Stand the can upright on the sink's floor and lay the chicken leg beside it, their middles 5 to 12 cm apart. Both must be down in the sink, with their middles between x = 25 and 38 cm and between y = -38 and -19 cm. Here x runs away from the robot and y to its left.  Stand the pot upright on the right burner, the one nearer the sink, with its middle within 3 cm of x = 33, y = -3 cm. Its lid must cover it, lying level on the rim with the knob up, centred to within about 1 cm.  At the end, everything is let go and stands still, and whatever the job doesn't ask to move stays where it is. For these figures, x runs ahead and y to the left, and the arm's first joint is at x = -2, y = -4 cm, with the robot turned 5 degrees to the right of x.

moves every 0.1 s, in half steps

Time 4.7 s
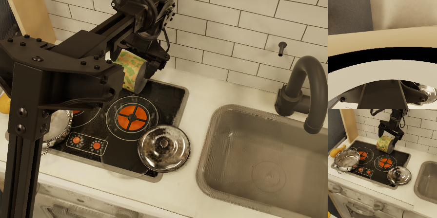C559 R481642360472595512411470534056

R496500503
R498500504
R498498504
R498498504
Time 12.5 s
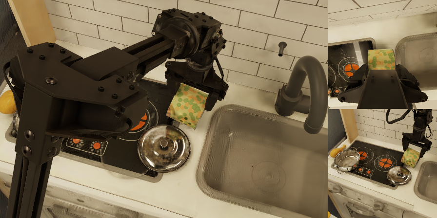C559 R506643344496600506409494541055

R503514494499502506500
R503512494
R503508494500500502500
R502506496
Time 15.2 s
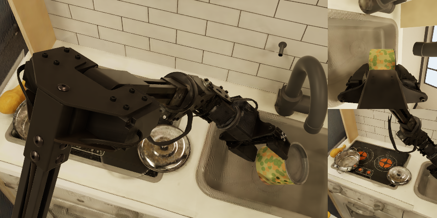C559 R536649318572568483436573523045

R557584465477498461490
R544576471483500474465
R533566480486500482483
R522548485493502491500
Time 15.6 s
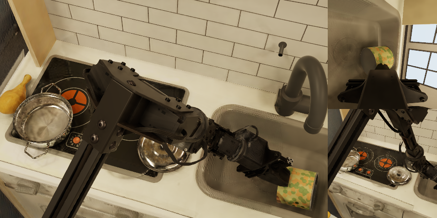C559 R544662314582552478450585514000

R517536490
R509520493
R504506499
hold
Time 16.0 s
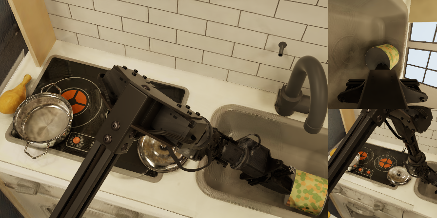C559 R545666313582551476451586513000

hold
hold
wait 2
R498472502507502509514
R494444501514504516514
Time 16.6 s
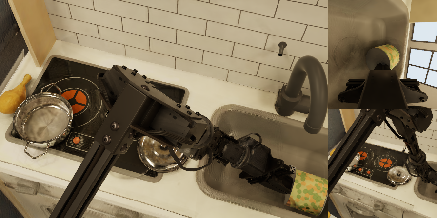C559 R545665313580555477448584516008

R499444494521506525540
R504456486526506532540
R512472481530504532530
R521478478533504528511
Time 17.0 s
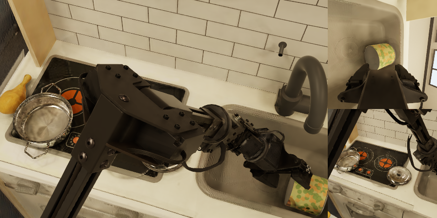C559 R545658312565575488430565529054

R528484483531502526500
R534488490529500528500
R530506488521502529500
R528518485515502528500
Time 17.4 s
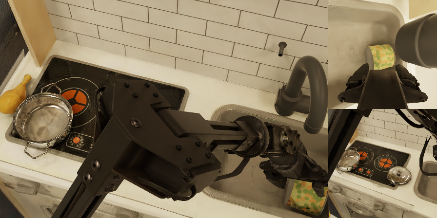C559 R549657311546589501417542536055

R519522492513498528500
R510524501511494528500
R504512501506498515500
R502506498
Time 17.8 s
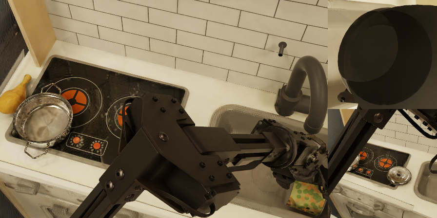C559 R551660311533594508411528535055

R496504498
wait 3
R505502495499500504500
R513502492501500504500
R515504492503502506500
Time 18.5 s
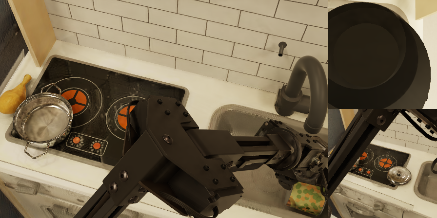C559 R552660311532594509410527536055

R513504490503502508500
R509504493503498510500
R504506497504498515500
R504508497506498517500
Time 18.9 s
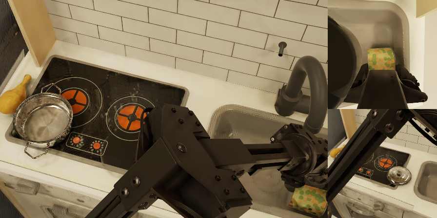C559 R554661310522597512408517535055

R504510497506498517500
R500508498506496517500
R498508500506496517500
R494512499504498515500
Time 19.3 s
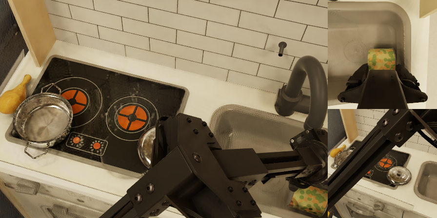C559 R554661310511598517406505534055

R494514501502496512500
R496510503501496508500
R498508504501498504500
R498504502
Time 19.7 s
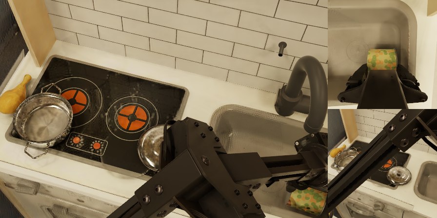C559 R554663310506598518405500533055

hold
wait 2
R500498502500500500493
R500498500500500498493
R484490512497496490495
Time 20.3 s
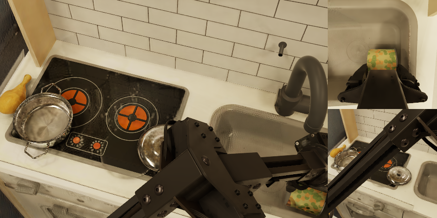C559 R553663311506598518405500532055

R468480526495494479495
R467486524490496466495
R466494530487496458505
R468502530486496454500
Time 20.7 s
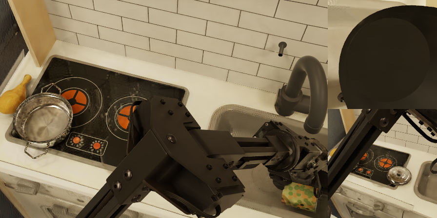C559 R550662312532594509410527534055

R468508526484496456500
R472508527489492472500
R474516517479494471500
R478524501465500461500
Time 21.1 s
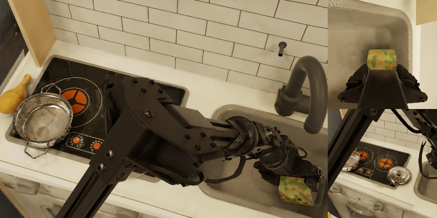C559 R548663314554584500421551532055

R478522501459498460500
R481520506464498463500
R485516506474498466500
R489512505482498469500
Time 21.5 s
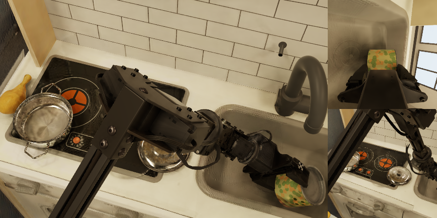C559 R546665314578559479443580516055

R494508501489498478500
R496506501494498485500
R498504502499498494500
R496504503
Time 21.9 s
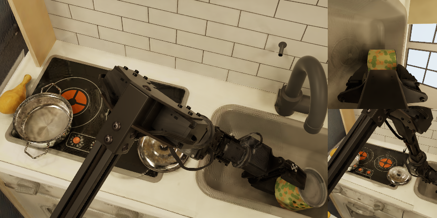C559 R546666313583551476451586513055

R498502504
R498502504
R498502504
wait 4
R502504496
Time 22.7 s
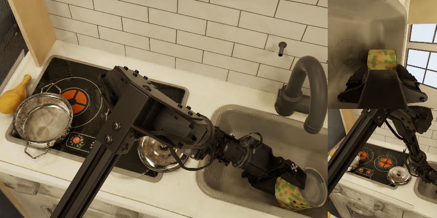C559 R546666313583551477451586513055

R505508493500502500500
R503506494500504500514
R501504496
R500504498
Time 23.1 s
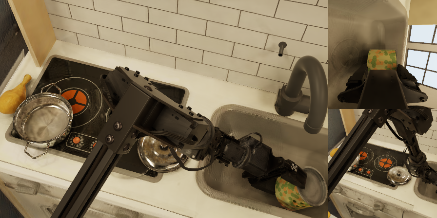C559 R546667314583551477451586513055

hold
hold
R487498506
R476494511500498502500
R472490513
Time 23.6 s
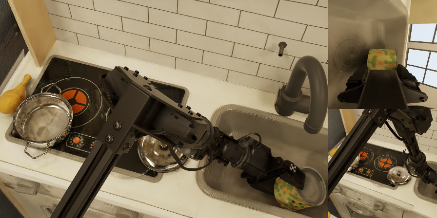C559 R546667313583551476451586514056

R476484515502498498500
R474482517
R472478517
R472472517
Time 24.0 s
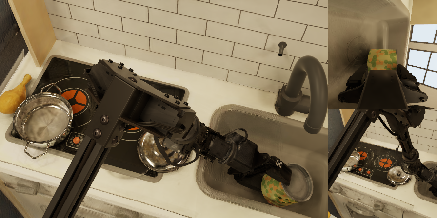C559 R540666315582552477450585513056

R471470519
R472474511
R473478505500500498500
R484484500
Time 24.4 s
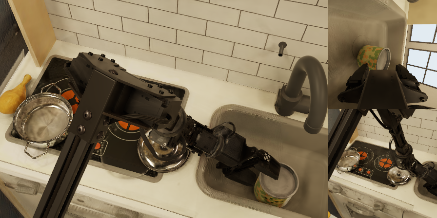C559 R535663316582552477450586513056

R493488505
R498492502
R500492502
R500492500
R500492500
R500494502
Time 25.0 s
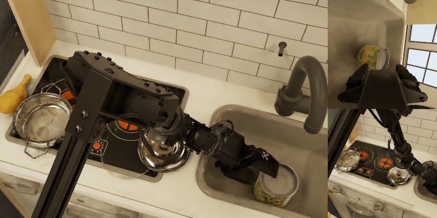C559 R535662316583551477450586513056

hold
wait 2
R494478499504500515500
R490460501509500527500
R476434513520500549500
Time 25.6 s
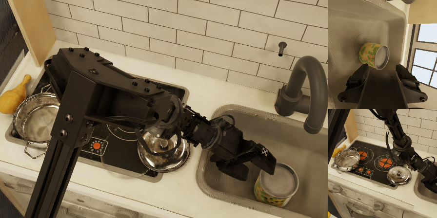C559 R531657317573564478438577515056

R465420518528500566500
R457420525534502569500
R456426531534504565500
R437454532532502569480
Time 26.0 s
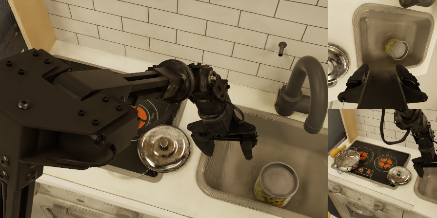C559 R519646320534593489410536524056

R423470533529504570480
R405492530516502544489
R399506531508500517500
R412524525501496508500
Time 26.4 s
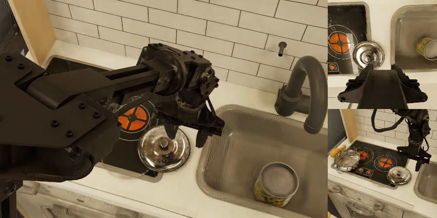C559 R501643326499600501405499530037

R430540523499492504500
R466536510
R485532494
R497520496
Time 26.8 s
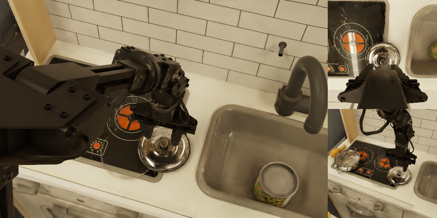C559 R493647328499600502404498527037

R500512498
R504508501
R504506501
R504506501
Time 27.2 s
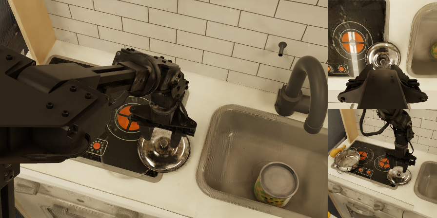C559 R493648328499600502404498527037

R504504502
hold
hold
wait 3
R500512500
